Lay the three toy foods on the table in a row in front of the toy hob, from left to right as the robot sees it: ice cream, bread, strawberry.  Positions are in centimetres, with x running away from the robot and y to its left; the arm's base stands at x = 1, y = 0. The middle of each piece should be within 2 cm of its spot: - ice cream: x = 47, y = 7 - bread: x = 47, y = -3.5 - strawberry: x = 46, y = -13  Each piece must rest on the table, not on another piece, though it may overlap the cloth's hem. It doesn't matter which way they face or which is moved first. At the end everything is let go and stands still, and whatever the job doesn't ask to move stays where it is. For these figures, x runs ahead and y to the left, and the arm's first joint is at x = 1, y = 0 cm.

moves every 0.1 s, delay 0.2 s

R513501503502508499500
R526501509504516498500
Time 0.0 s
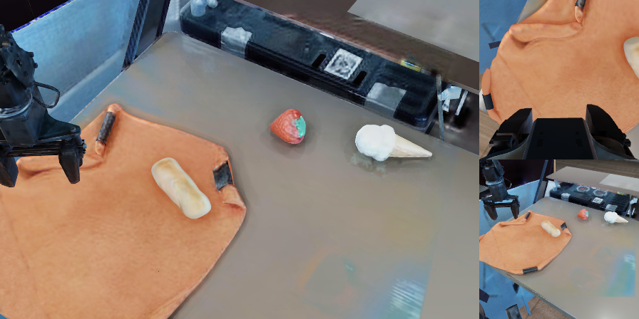C552 R453627341505600499400505496056

R546502512505523498500
R564503517507527497500
R573502518508531497500
R575503517508533498500
R575504516509535498500
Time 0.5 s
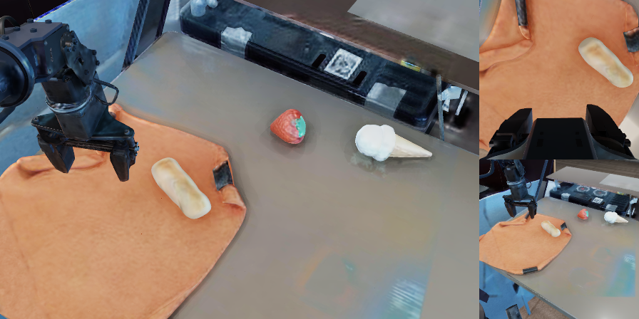C552 R469628345507600503404506526056

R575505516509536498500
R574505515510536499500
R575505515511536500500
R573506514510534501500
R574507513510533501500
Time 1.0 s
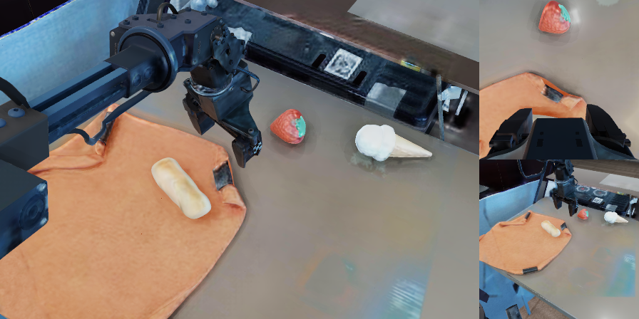C552 R502629354513598512436499576056

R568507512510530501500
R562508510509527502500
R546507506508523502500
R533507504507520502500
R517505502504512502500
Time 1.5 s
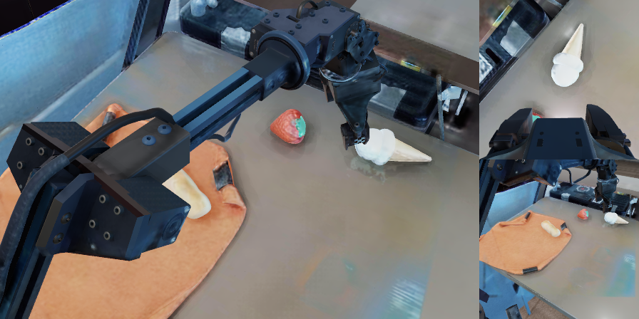C552 R535630363521595521486481597056

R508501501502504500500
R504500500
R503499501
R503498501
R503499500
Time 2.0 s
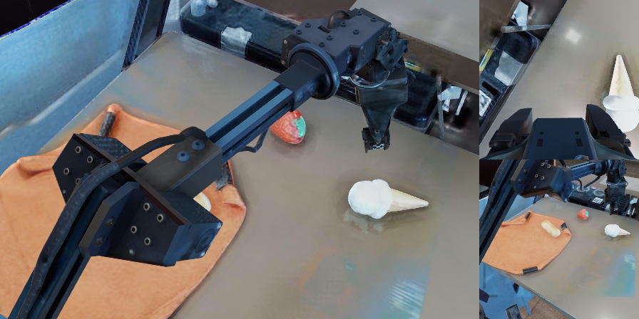C552 R539631363521595522495479598056

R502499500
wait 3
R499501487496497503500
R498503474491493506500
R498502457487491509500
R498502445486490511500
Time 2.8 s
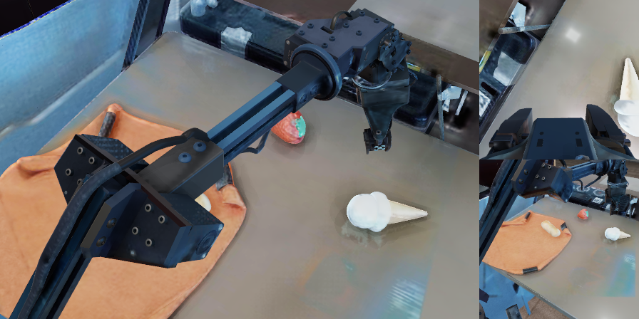C552 R539632361518596520494481598056

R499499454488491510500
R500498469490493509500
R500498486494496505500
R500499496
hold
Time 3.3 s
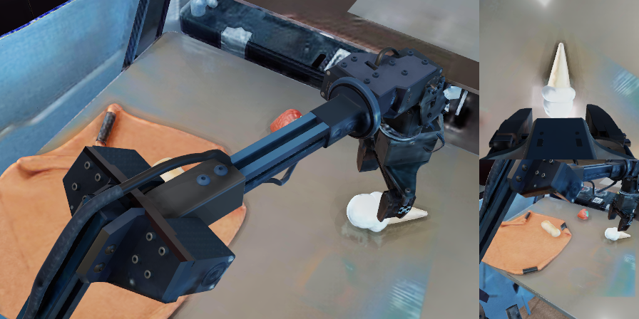C552 R538633341499600500481500598056

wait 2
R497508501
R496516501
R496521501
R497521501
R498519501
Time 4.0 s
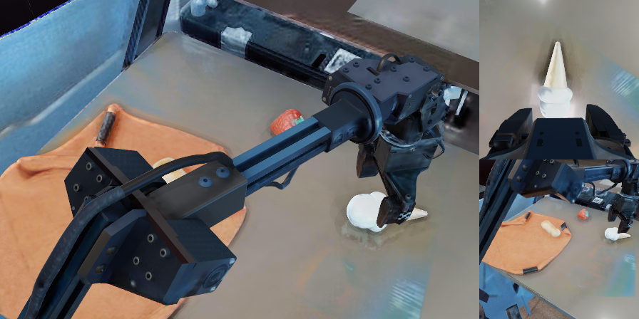C552 R538636340498600500481500598056

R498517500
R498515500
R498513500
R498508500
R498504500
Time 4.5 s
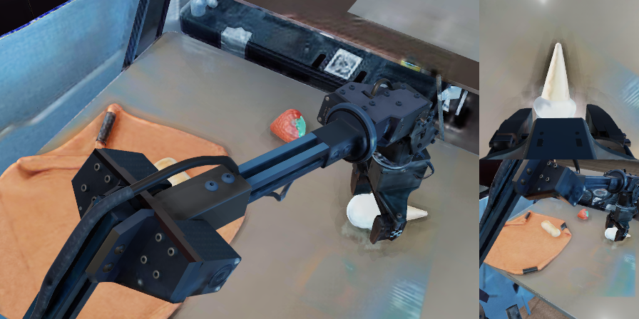C552 R538644340498600500481500598056

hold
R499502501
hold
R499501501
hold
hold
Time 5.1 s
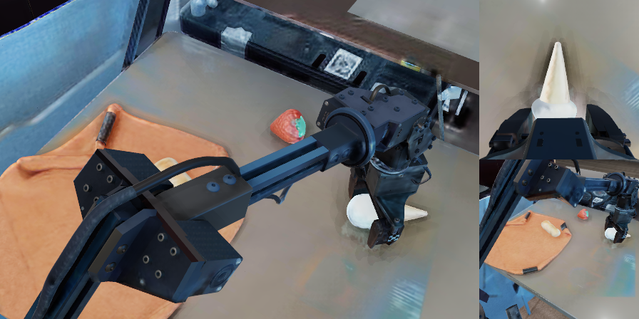C552 R537645340498600499481500598056

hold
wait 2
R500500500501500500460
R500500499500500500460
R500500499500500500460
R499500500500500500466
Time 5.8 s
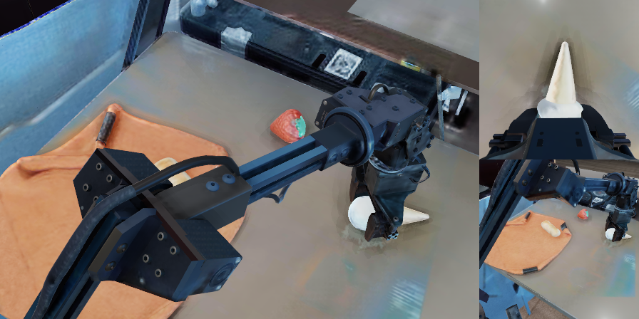C552 R537645340498600499480500598039

R500500499500500500466
R500499500500500500466
R500487500
R500475500
R499463502
R498452505
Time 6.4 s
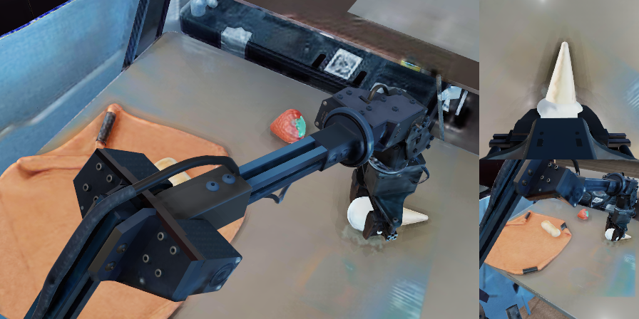C552 R537645340497600498480501598035

R493465511
R489482514
R492492509
R496496505
R499496501
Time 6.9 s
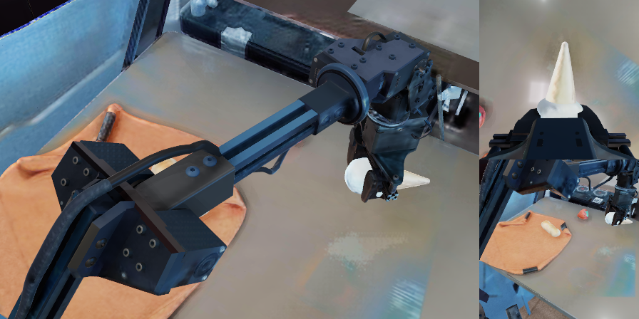C552 R534632343497600499479501598035

R500496500
R501496500
R501497500
R501498500
hold
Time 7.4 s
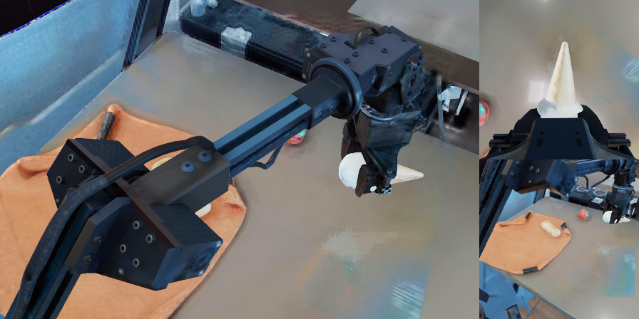C552 R533631344498600499479501598035

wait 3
R489499508500492500490
R478499516500483500490
R460500530501475500490
R445502541500470501490
R438502547500467500490
R437502547500466500490
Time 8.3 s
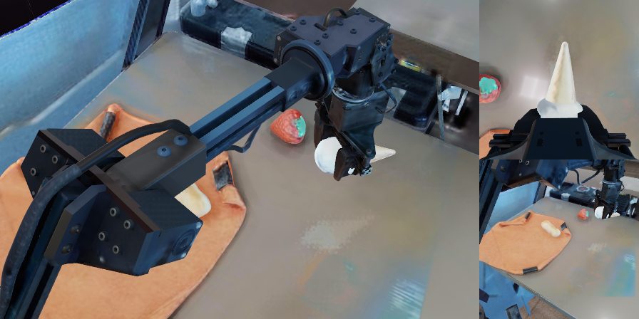C552 R525630350498600498458501591035

R440507543500469500490
R445513539499473500490
R462525527499482500490
R477537515499491501490
R489536507499495501490
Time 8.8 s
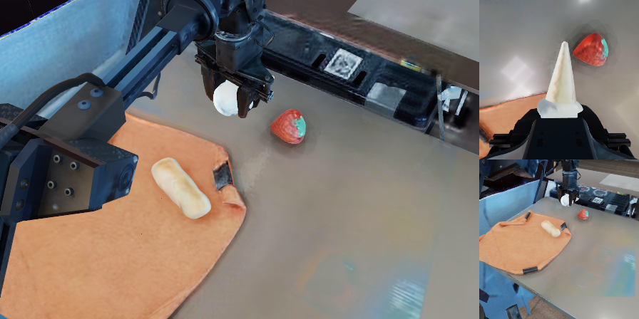C552 R496631371500600500418500558035

R497533499498498501490
R499525498
R499520498
R500513499
R499508499
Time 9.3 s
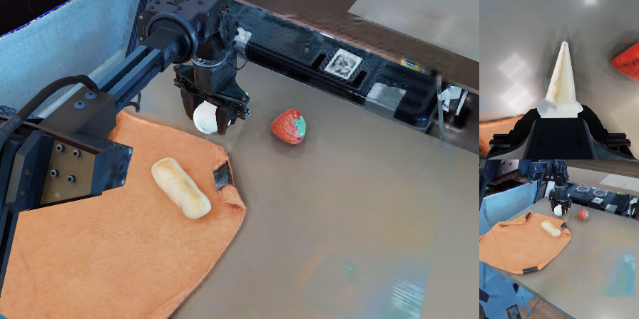C552 R494643373500600500417500555035

R500506498
R499505499
R499505499
R499504499
R500502499
hold
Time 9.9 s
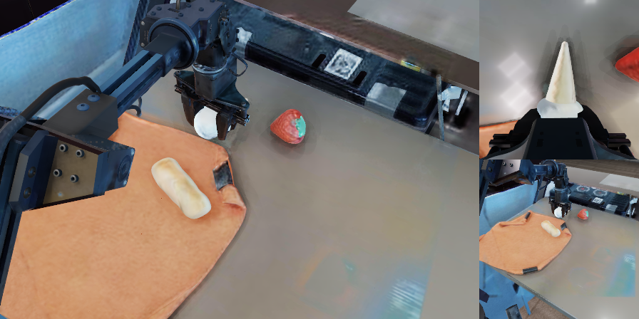C552 R494645373500600499416500555035

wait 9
R500499500500500500514
R500498500500500500514
R500498500500500500511
hold
hold
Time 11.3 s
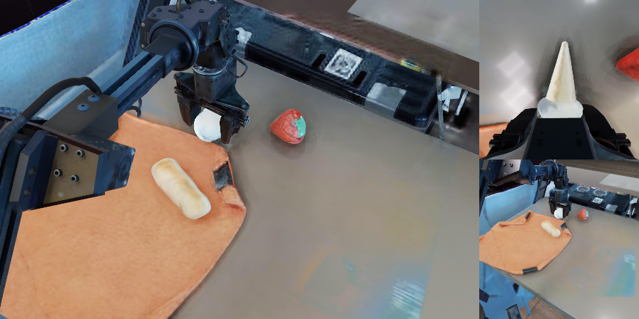C552 R494645373500600499416500555047

hold
R500488500
R500477500
R503468501500499500500
R507458502502498499500
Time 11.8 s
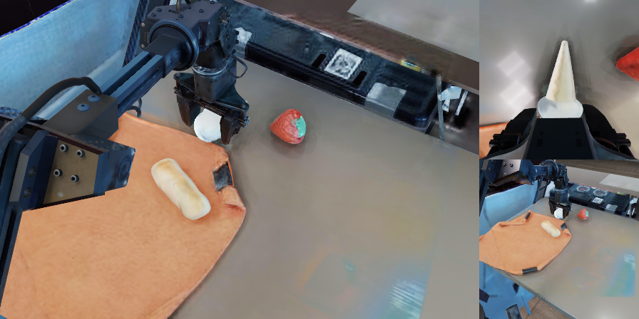C552 R493644372499600497416501555047

R525469501504490498500
R543483498505482497500
R552497494504480497500
R554507491503478497500
R541508493502480496500
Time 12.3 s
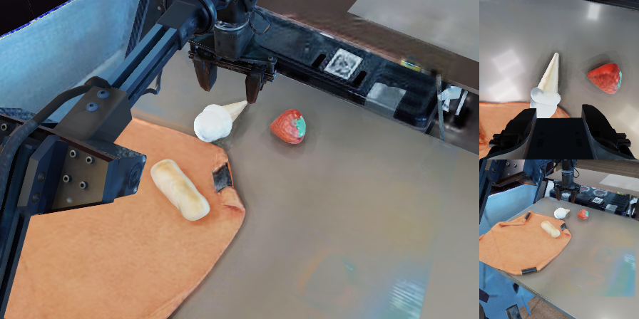C552 R503630374502600503406501533047

R527506495502484497500
R513501498502492498500
R505500499
hold
R501498501
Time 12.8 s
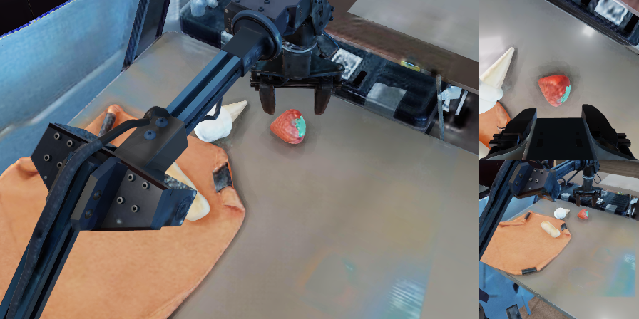C552 R518633370505600506400505506047

R500498501
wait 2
R497508502501500500509
R495518503500500500509
R496522501499500501505
R496522503
R497521502
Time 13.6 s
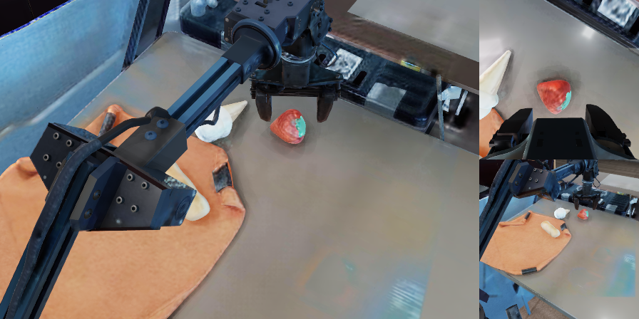C552 R518637371506600508400505506056

R498520501
R498517501
R498514501
R498509501
R498505501
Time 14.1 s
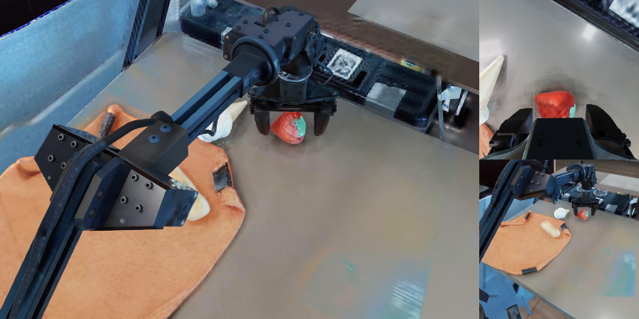C552 R518644372506600508400505506056

R498503500
R498502500
R498501501
R498501501
hold
R499502500
hold
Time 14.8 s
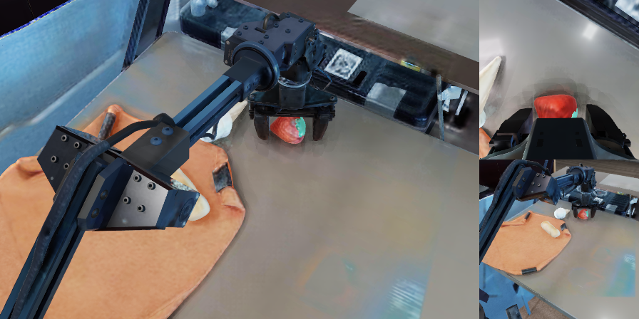C552 R518646372505600507400505506056

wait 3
R500500500500500500460
R500500500500500500460
R500500500500500500460
R500500500500500500461
R500500500500500500462
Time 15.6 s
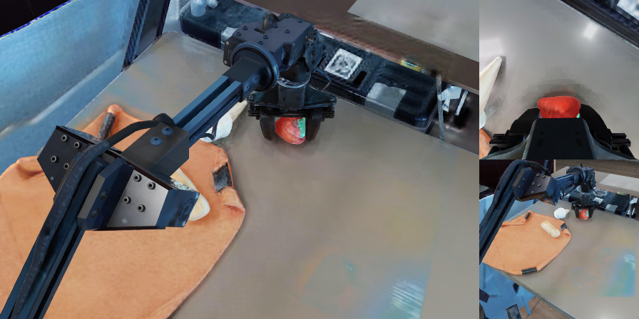C552 R518646372505600507400505506040

R500500500500500500462
R499488499
R498475498
R500462495
R503451493
R508463490
R512479488
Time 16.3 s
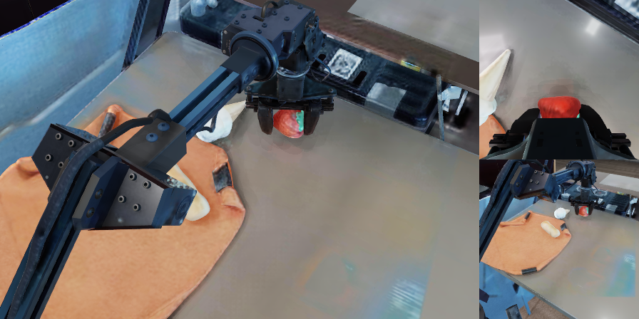C552 R517637370504600505400504506040

R510491492
R508497494
R504498496
R501497498
R502498498
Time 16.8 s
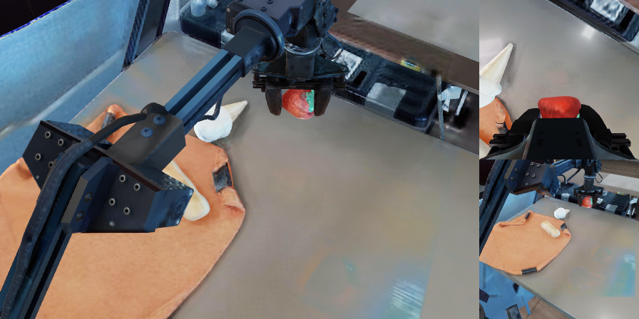C552 R519631369505600507400505506040

R502498498
R501499499
hold
hold
hold
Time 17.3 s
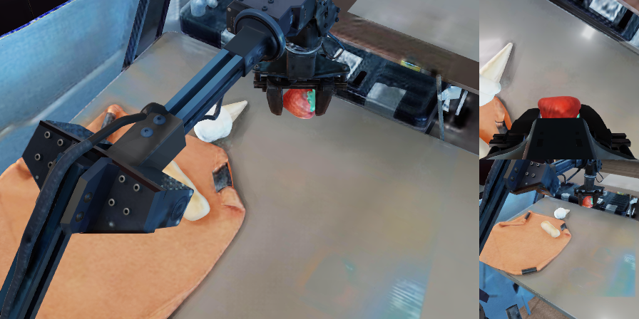C552 R519631368505600508400505506040

R508500491500491500490
R515499483500482500490
R530499468500478500490
R541499456500476500490
R542507456501480499490
R538515462502483499490
R522524477500491500490
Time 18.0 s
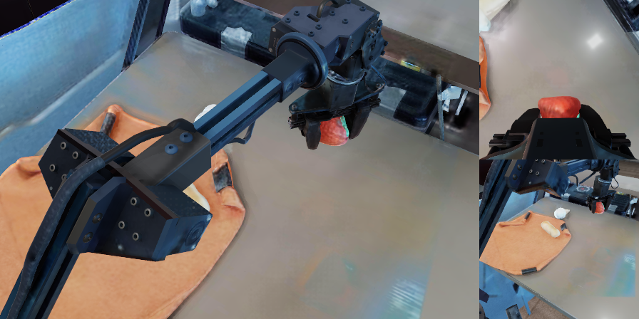C552 R529631356500600508406503465040

R511531489
R503529497
R499527500
R499520501
R498515501
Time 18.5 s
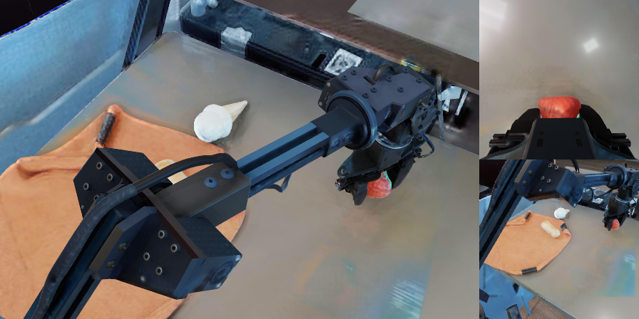C552 R538641347501600510411505456039

R499510501
R499505501
R499503502
R499503502
R499502502
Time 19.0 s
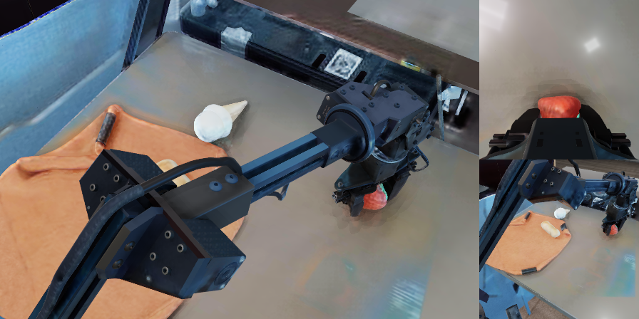C552 R538645347500600509411505455039

R499503502
R500502502
R500502500
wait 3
R499498500500500500518
R499497500500500500518
R500497500500500500515
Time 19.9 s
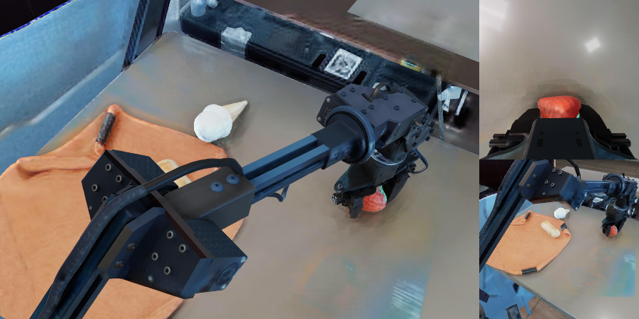C552 R538646347500600509411504455040

hold
hold
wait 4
R500488498
R500476497
R497465497
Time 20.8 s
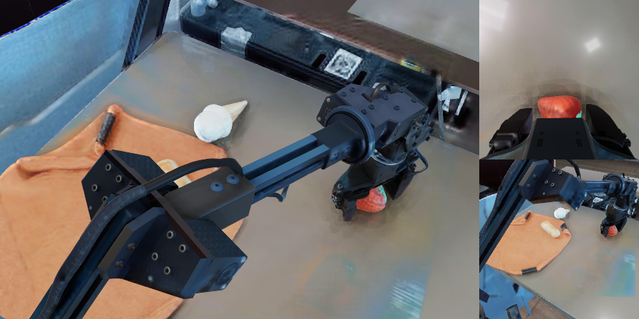C552 R538646346500600509411503455056

R495456497
R474468500500498499500
R456481503499495498500
R439492506497493499500
R433497509497492499500
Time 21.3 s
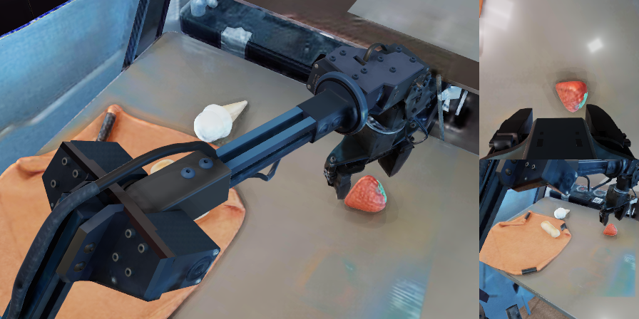C552 R531632344498600508411502454056

R431499509497491498500
R432500508497491498500
R438500508497492499500
R442500507497492499500
R459500505498493499500
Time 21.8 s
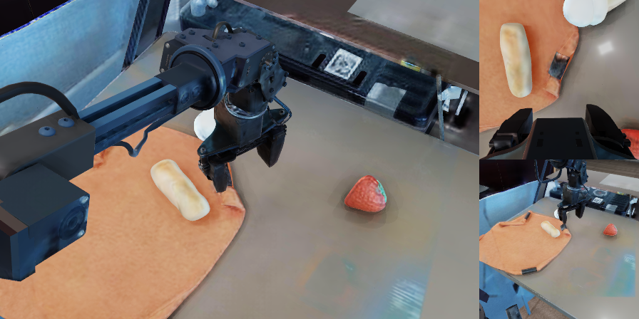C552 R500633347498600502417499444056

R471500503498493499500
R486500502499496499500
R495500500
hold
R502500498
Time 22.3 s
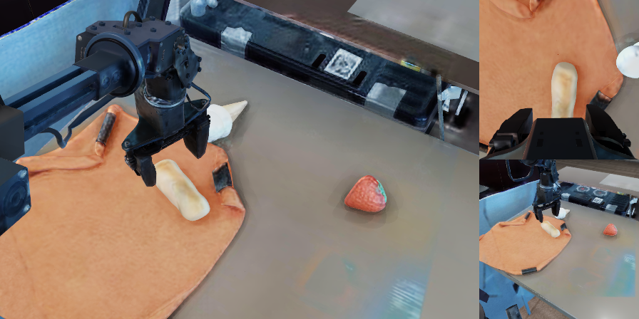C552 R484633349498600498423497436056

R502500498
R502500499
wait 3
R503507499
R505514498
R504520497
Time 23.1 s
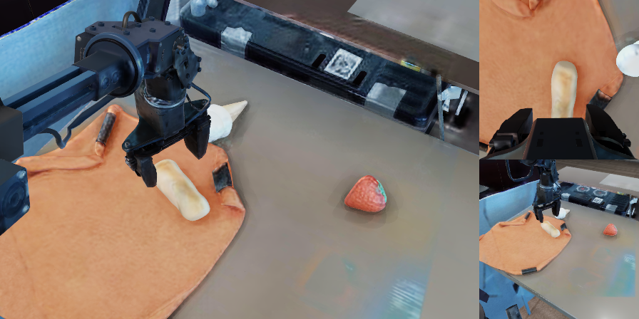C552 R484633349499600499423499436056

R502522498
R502522498
R501520499
R501516498
R501512498
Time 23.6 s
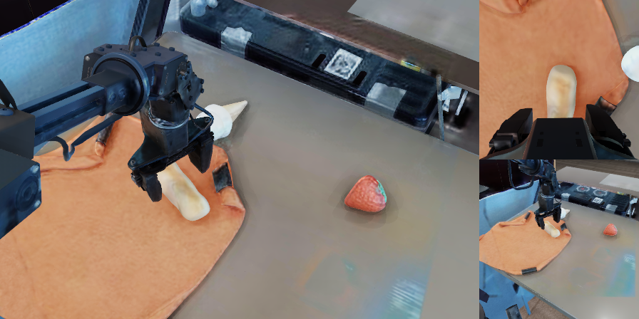C552 R485641350500600500423500437056

R500508498
R501505499
R501503499
R501503499
R501503499
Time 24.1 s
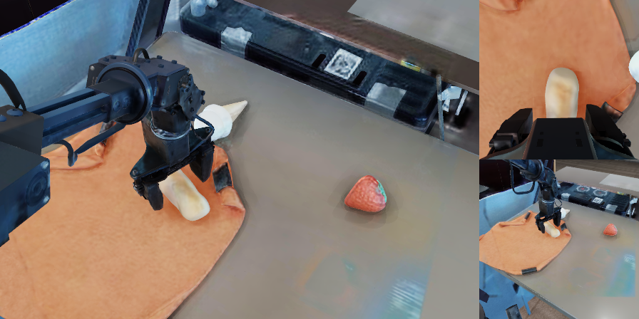C552 R485644349499600500423499437056

R501503499
R501502499
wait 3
R500500500500500500460
R500500500500500500460
R500500500500500500460
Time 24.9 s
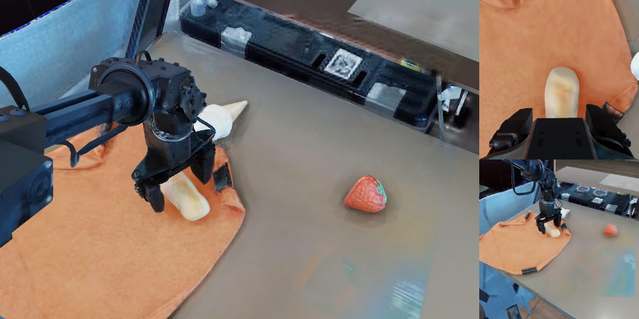C552 R485644349499600499423499437049

R500500500500500500477
R500500500500500500479
R500500500500500500479
R500500500500500500479
R499488500
R500476500
R503463501
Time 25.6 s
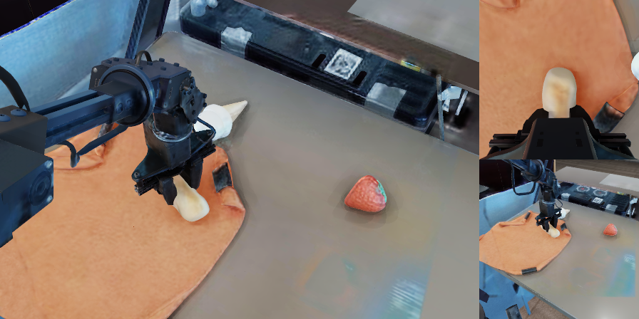C552 R485644349499600499423499436023

R506452506
R512464508503500499490
R516481508
R512493504
R505497501
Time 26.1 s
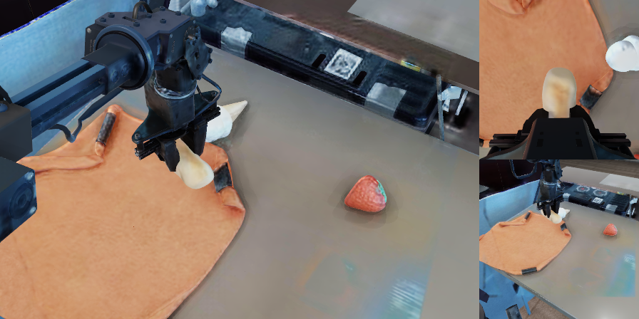C552 R488630350499600499423499436023

hold
R500498500
R500498501
hold
hold
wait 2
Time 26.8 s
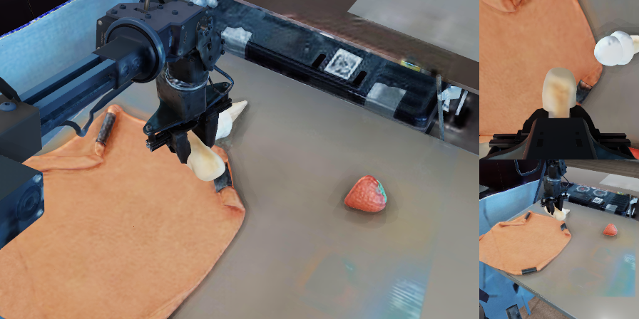C552 R490629351499600500423500436023

R512500504
R523499508
R544502514
R559503518
R558513516499503500490
R552523512499503500490
